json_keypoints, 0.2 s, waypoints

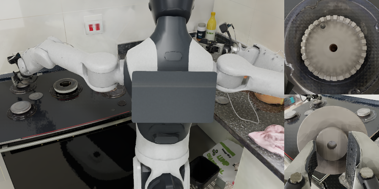R 312 -199 314, 42 91 7, 90 -40 -19, 28. L 514 765 26, 53 48 -70, 64 -77 -4, 87. Camera -937 144 856, 83 -4 -55, -5 -100 0
{"right": {"points": [262.2, -307.8, 305.9, 290.6, -189.5, 318.9, 333.8, -208.7, 309.7]}, "left": {"points": [449.6, 707.7, 110.3, 547.8, 723.9, 24.5, 479.2, 806.0, 28.3]}}

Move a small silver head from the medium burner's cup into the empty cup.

{"right": {"points": [262.0, -307.8, 306.1, 303.1, -195.1, 316.3, 321.1, -203.1, 312.5]}, "left": {"points": [450.0, 708.9, 105.7, 548.7, 724.9, 20.2, 479.5, 807.7, 23.9]}}
